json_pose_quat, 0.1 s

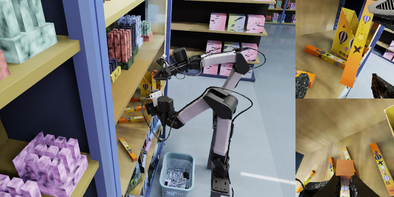R 400 -127 167, 85 41 -34, 10 -76 -64, 12. L 377 -14 89, 49 -87 -7, -83 -49 26, 78. Camera 147 1055 783, 21 -82 -53, -97 -24 0
{"right": {"position": [0.400, -0.127, 0.167], "rotation": [0.324, -0.810, 0.125, -0.472], "gripper": 0.012}, "left": {"position": [0.377, -0.014, 0.089], "rotation": [0.418, 0.676, -0.283, 0.538], "gripper": 0.078}}

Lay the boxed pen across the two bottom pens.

{"right": {"position": [0.401, -0.124, 0.156], "rotation": [0.331, -0.815, 0.131, -0.457], "gripper": 0.005}, "left": {"position": [0.374, -0.039, 0.120], "rotation": [0.478, 0.553, -0.380, 0.567]}}
